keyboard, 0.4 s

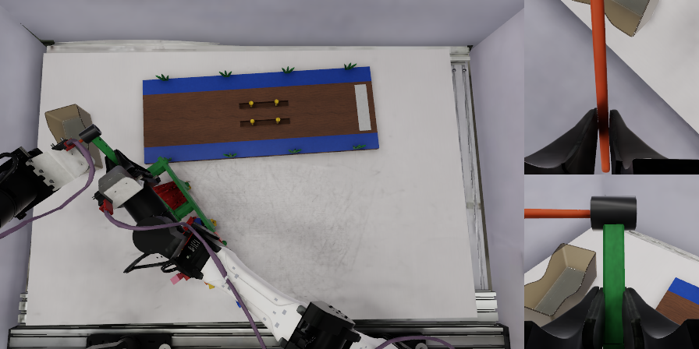R -275 617 114, -61 -9 79, 79 -2 61, 14. L -404 580 74, -11 85 51, 52 48 -70, 6. Camera 841, 1 99 13, 100 -1 0

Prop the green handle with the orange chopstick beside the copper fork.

R> x14 L> d8 w6 x6
